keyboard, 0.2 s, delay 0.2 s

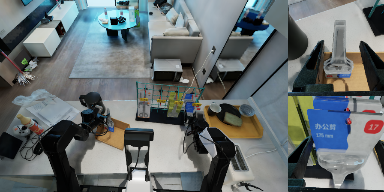R 325 780 479, 10 19 98, 99 0 -11, 83. L -249 831 500, 32 48 82, 93 1 -36, 47. Camera 1051, 1 79 62, 100 -1 0

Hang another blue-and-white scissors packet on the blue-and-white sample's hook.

R> d1 w6 x41 L> d2 f2 w3
